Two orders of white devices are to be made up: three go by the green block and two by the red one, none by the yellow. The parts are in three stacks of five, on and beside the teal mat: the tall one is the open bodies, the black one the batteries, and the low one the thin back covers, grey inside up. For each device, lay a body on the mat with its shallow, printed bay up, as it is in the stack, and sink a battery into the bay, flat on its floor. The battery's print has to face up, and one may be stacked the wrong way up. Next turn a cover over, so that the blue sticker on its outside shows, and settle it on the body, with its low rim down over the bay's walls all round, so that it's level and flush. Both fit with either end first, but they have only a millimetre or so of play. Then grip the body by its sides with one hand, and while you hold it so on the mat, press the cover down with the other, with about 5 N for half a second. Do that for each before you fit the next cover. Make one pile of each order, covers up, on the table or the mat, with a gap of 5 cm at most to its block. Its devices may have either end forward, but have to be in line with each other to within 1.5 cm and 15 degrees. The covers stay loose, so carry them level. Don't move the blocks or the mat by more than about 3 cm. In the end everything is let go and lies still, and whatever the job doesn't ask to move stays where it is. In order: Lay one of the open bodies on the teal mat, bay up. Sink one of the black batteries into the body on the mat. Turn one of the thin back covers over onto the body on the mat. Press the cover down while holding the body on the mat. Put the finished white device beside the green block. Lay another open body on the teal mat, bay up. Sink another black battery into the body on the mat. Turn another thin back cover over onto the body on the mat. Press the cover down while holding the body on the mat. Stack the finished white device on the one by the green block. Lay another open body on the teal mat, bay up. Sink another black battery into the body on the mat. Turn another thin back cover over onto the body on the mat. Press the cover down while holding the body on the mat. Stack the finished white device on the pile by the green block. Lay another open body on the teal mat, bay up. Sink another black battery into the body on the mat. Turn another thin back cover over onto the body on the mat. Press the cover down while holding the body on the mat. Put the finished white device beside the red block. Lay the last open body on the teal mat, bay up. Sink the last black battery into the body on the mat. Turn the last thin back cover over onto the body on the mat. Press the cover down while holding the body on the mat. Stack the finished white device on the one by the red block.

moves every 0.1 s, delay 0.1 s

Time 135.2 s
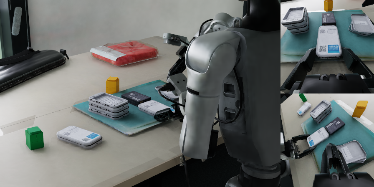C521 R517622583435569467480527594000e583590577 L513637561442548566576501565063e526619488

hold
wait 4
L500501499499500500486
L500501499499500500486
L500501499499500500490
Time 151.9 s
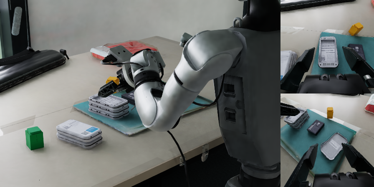C521 R522623590423561518524502597063e593605566 L477622565436557552563500578073e506610502

L494521502
L497522500
L498515499
L498508498
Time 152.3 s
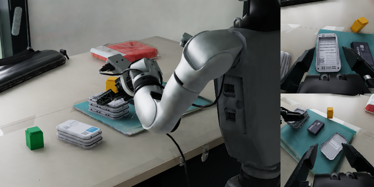C521 R522623590423561518524502597063e593605566 L476629566437558553564500577073e506610500

L498503498
L498502498
L498502498500500500476
L498502498500500500476
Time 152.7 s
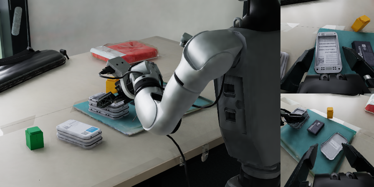C521 R522623590423561518524502597063e593605566 L476630566437557553564500577067e506611500

L499501499500500500487
L500501499499500500490
L500501499499500500490
L500501499500500500490
L500497499
L500494499
L510488500500502500490
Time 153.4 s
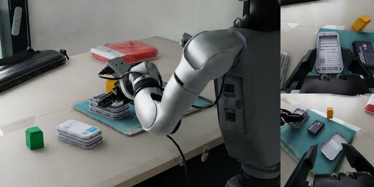C521 R522623590423561518524502597063e593605566 L475630566437557553564501577059e507611499

L519483502
L531486503502504499490
L538492502501506499490
L533496501501505499490
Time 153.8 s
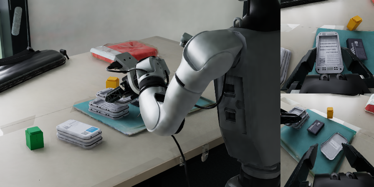C521 R522623590423561518524502597063e593605566 L481627566438557553566501576059e508612500

L536497503501506500490
L540499503501506500490
L536499502501506500490
L535498501501505500490
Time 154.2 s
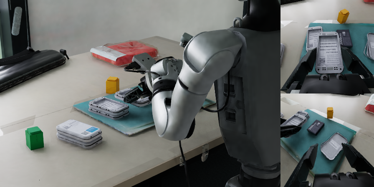C521 R522623590423561518524502597063e593605566 L494627565442558557571501571059e515615500

L538499501501505501490e527507501
L535499502501505500490e528507501
L527509503501504501490
Re501498501 L514508503501503502490e505502495
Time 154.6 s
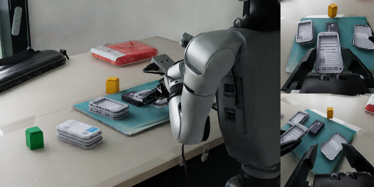C521 R522623590423561518524502597063e593605566 L506628565445558560574501567059e522617500

L518516504501503501490
L512518505
L508522505
L503515505
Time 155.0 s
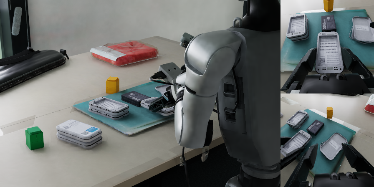C521 R522623590423561518524502597063e593605566 L510634566446558561575502566059e524618497

L503509503
L503504502
L503502501
L503502500500501499516
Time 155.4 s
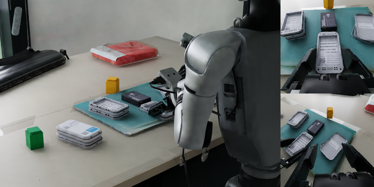C521 R522623590423561518524502597063e593605566 L509637567445557561575501566060e523618496

L503503500500501499516
L504502500500501499511
L505502501
L504502500
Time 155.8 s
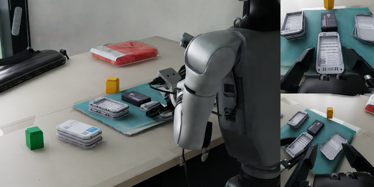C521 R522623590423561518524502597063e593605566 L509637567445556562575501566074e523618496

L504502500
L504502500
L503497500
L502492500
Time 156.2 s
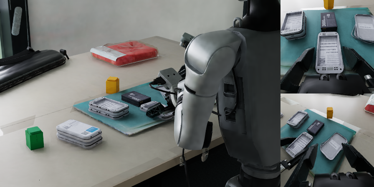C521 R522623590423561518524502597063e593605566 L510637567445556562575501566074e523618496

L501483500
Re500499501 L499484501e499499506
L496478501
L490474495
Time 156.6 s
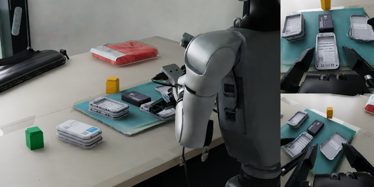C521 R522623590423561518524502597063e593605566 L512634567447558562577502564074e524618498

L484467490
R496500499500503500500 L475476481
R492500498500505500500 L470485476503499501500e494502485
R491502496500505499500 L468492473503499501500e492503478
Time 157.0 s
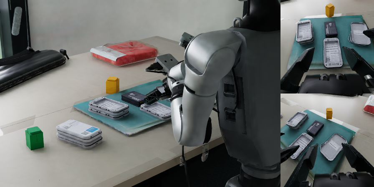C521 R522623590423561519525502597063e593605566 L508627564447558562577501564074e523617499

R488502496500507499500 L467492473504499501500
R485503496500509500500 L465492473503499502500
R482503495500510500500 L467492473504499501500
R480505496501513499500 L467494474504498501500
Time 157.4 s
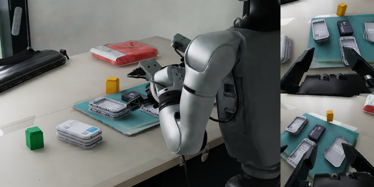C521 R516623588424560524532503595063e585608564 L497627553447558562577502564074e519618489

R476505495501515498500 L466495473504498501500
R479506495501513498500e472505486 L471493480505498501500
R478506495502514498500e474502486 L475492484505498502500
R475505492501514499500 L479492488504498502500e490489479
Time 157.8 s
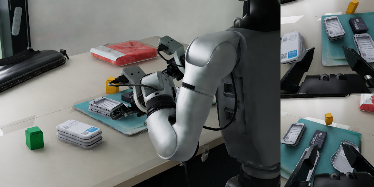C521 R507624587431560539550501586063e572612557 L487628543448558563577500563074e514614477

R475503490500511500500 L480493489503497503500e491489482
R481504495502510499500 L486493494503497502500
R484503495502508500500 L491493498503498501500
R484502493502507500500 L492492499503498502500
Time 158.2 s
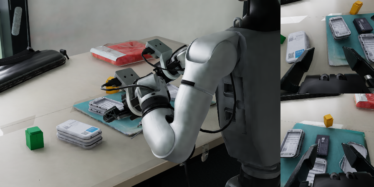C521 R500626585437561549562501578063e565611552 L484628540448557564577500564074e512612471

R486500494502505500500 L493493499502498502500
R489500495502504500500 L492493499502497502500
R490501495 L492493499502497503500
R493500495e497499498 L494495499502498502500e498498498
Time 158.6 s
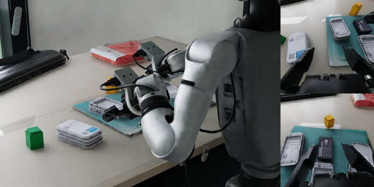C521 R496627584442561554568501573063e561611549 L483627540447556564577499564074e511612471

R492500495501501501500 L496497500
R491501493 L499498500
R492501494e497498500 Le499499500
R493500494502500500500
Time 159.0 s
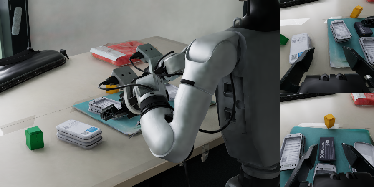C521 R495628584443561556571501571063e560610548 L482626539446554564576499565074e511611471

R493498493
R494498493
R495497494
R495497494
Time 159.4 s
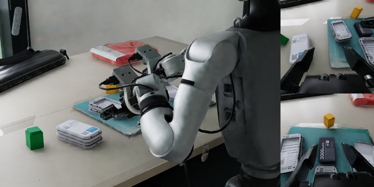C521 R494629584445560558572500569063e559610548 L482626540445554564576500565074e511611471

R495497494
R495497494
R496497495
R498498497
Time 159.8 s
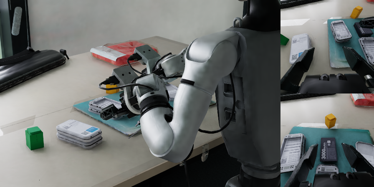C521 R494628583444560557571500570063e559610548 L482626540445554564576500565074e511611470

R499499498
hold
hold
hold
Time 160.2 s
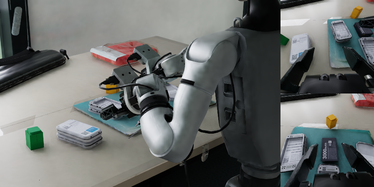C521 R493628583443559557571500571063e559610548 L482626540445554564576500565074e511611470

hold
Re501500502 Le500500500
R501506499
R502511498500501500500
R503510500e504503500 Le500500500
R502510501
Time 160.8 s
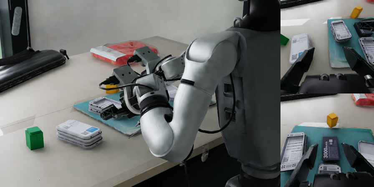C521 R493630582443559557571500571063e560610548 L482626540445554564576500565074e511611470

R501511501
R502510501
R502506502
R502503503
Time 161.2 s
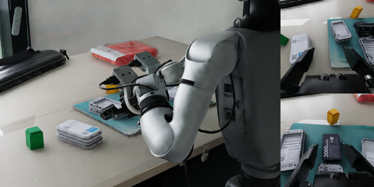C521 R493632582443559557571501571063e561611548 L482626540445554564576500565074e511611470

R502503502
R502502502
R503502502
R502501502
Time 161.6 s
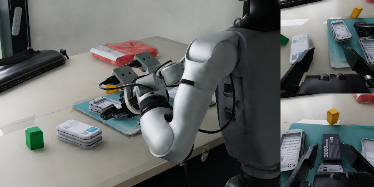C521 R493633582443559557571500571063e561611548 L482626540445554564576500565074e511611470

R501501502
R501500501500501500474
R500500500500501500474
R500499500500501500486
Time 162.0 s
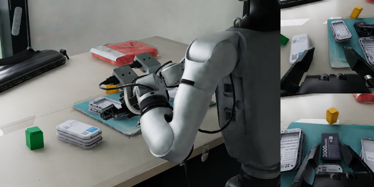C521 R494633582444560557571500570049e561611548 L482626540445554564576500565074e511611470

R499500499500500500491
R499500499500500501491
R499499499500500501491
R500496500
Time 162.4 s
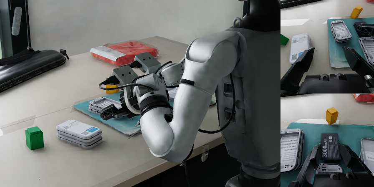C521 R494633582444559558572500570047e561611548 L482626540445554564576500565074e511611470

R500493500
R500494499e499498504 Le499500500
R505489494
R504490494e502500502 Le500500501
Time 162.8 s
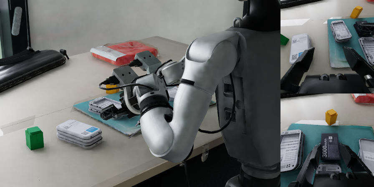C521 R495632582445559559572499569047e561611548 L482626540445554564576500565074e511611470

R507486489
R505492492e501501500 Le500500501
R503495495e501500503 Le500500501
R511500487500500498490
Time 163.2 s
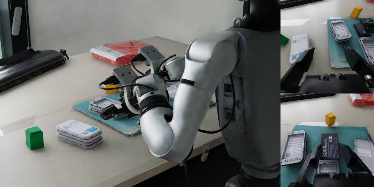C521 R496628580444559559572500569047e562612547 L482626540445554564576500565074e511611470

R522500479500502499490
R517498481e512509490 Le500500501
R513496484
R506498491e506502500 Le500500500
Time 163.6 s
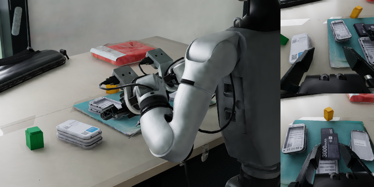C521 R502628575446559560574499567047e566615545 L482626540446554564576500565074e511611470

R509501486501500499490
R511502483
R508501486e507504493 Le499500500
R503499493e504501501 Le499500500
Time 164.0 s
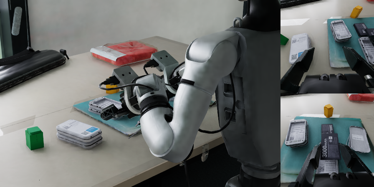C521 R506628570447559561574497567047e568616543 L482626540446554564576500565074e511611470

R504500492
R504501493e504501500 Le499500500
R505501491
R503502494e503501500 Le500500500
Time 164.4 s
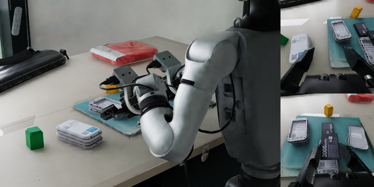C521 R507628568447559561574497567047e570617543 L482626540446554564576500565074e511611470

R505502493499501500490
R504502495e503501500 Le500500501
R503502495
R502504494
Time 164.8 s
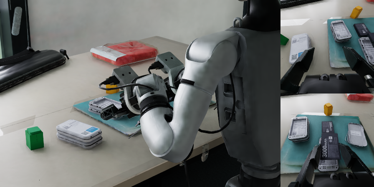C521 R508628567448559562575497566047e571617542 L482626540445554564576500565074e511611470

R502503496e503501500 Le500500501
R503505496
R502504497e503501500 Le500500501
R502506496
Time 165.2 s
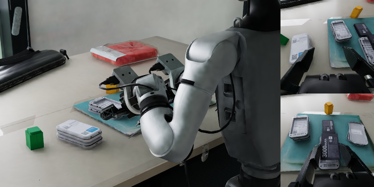C521 R509629566447559561575497567047e572617542 L482626540445554564576500565074e511611470

R503507496
R503507497e504501499 Le499500500
R503506497
R503505498
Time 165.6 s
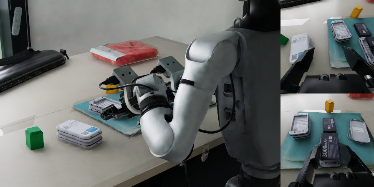C521 R509630564447559561574498567047e573618542 L482626540445554564576500565074e511611470

R503504499
R502503500
R501502500
R501502500
R501502500
R501502500
hold
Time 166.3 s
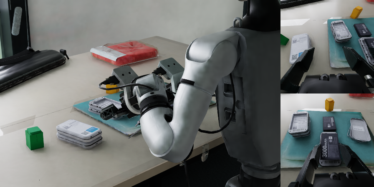C521 R510631564447559561575498567047e573618542 L482626540445554564576500565074e511611470

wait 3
R500503501501501499490
R500506501
R500507501502501499490
R500504500
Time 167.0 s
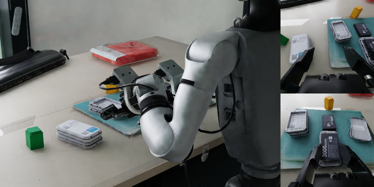C521 R510633564448559562575496566047e574618542 L482626540445554564576500565074e511611470

hold
R499501500
hold
Re498500500 Le500500500
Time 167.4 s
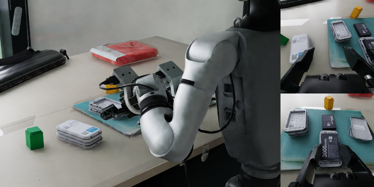C521 R510633564449558563575496566047e574618542 L482626540445554564576500565074e511611470

R499501498
R498501498
R498501498499500500490
R499502498498500501490
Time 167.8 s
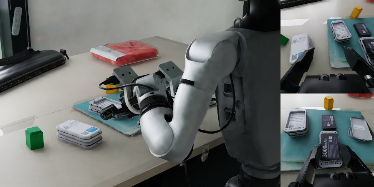C521 R509633564449558563576496565047e574618541 L482626540445554564576500565074e511611470

R500502499497500502490
R501501499496499503490
R501501499497499502490
hold
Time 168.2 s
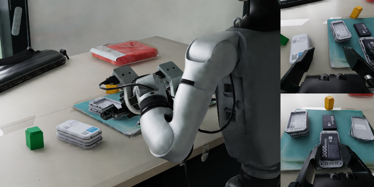C521 R509633564447558562575498566047e574618541 L482626540445554564576500565074e511611470

hold
hold
R501500500499500500514
R500500500500500500511
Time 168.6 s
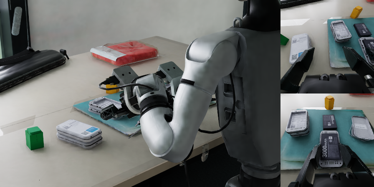C521 R509634564447559561575499566047e574618541 L482626540445554564576500565074e511611470

R500498500500500500507
R500496501
R500496500e499500501 Le500500500
R499492500
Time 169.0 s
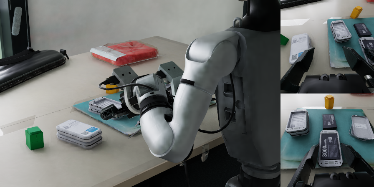C521 R510633564447559561575499566057e574618541 L482626540445554564576500565074e511611470

R499492500e497499502 Le500500500
R498489500
R500486508500501501500
R503482516500502501500
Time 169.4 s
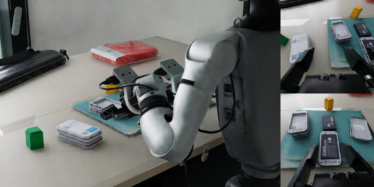C521 R510631564448559561576499566057e574618542 L482626540445554564576500565074e511611470

R506487528500504501515
R509493536501505500515e500498508
R509497535501505500508e501499506
R509497536501505500500
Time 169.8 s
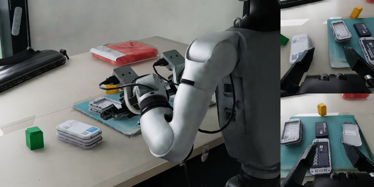C521 R512628573450560563578500562071e573617545 L482626540445554564576500565074e511611470

R511498539501505500500
R510498539500505500500
R505498524499503501500
R504498521500503501500
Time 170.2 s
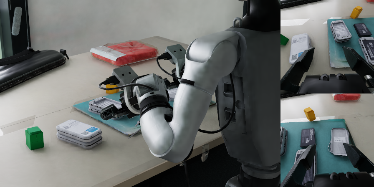C521 R516628586454559566582499557072e575616549 L482626540445554564576500565074e511611470

R504498521500503500500
R504497522501503500500
R504498519500503501500
R503498516
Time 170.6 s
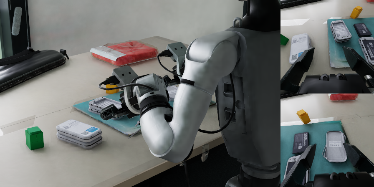C521 R517628592456560567583499555072e575615552 L482626540445554564576500565074e511611470

R501496512
R500497510
R500499509501502501500
R501500510
